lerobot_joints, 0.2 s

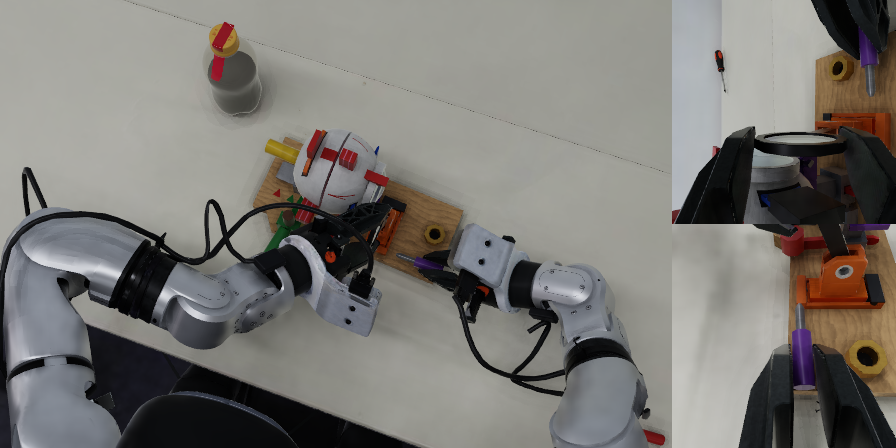R joints -73 -53 115 36 82 -32 57, 298 -94 40, 2 84 -54, 100 -6 -5, 10. L joints -71 46 -86 -37 -16 56 13, 304 -25 96, 68 -57 -46, -53 4 -84, 47. Camera 84 -55 941, 24 8 -97, 31 -95 0
{"right_j1.pos": -72.6, "right_j2.pos": -52.6, "right_j3.pos": 114.6, "right_j4.pos": 36.0, "right_j5.pos": 81.7, "right_j6.pos": -31.7, "right_j7.pos": 57.0, "right_grip.pos": 13, "left_j1.pos": -71.3, "left_j2.pos": 45.9, "left_j3.pos": -86.0, "left_j4.pos": -36.5, "left_j5.pos": -16.3, "left_j6.pos": 55.6, "left_j7.pos": 13.4, "left_grip.pos": 58}

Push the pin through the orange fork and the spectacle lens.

{"right_j1.pos": -74.0, "right_j2.pos": -51.8, "right_j3.pos": 113.4, "right_j4.pos": 37.3, "right_j5.pos": 82.9, "right_j6.pos": -30.8, "right_j7.pos": 56.7, "right_grip.pos": 0, "left_j1.pos": -71.3, "left_j2.pos": 45.9, "left_j3.pos": -86.0, "left_j4.pos": -36.5, "left_j5.pos": -16.3, "left_j6.pos": 55.6, "left_j7.pos": 13.4, "left_grip.pos": 5}
